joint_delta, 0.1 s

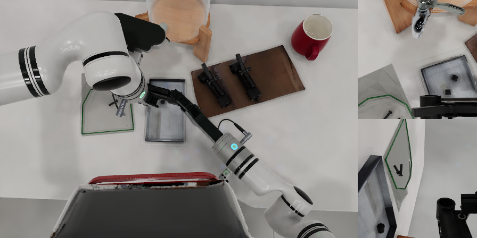R joints -8 125 -117 -53 152 44 -252, 361 -16 118, 75 65 -11, 1 16 99, 30. L joints -68 -98 136 84 -59 -81 -56, 353 62 132, 19 -4 -98, -34 -94 -3, 7. Camera 105 -15 796, 29 0 -96, -1 -100 0

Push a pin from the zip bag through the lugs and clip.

R501500500501499502499470 L495498498485501506508493
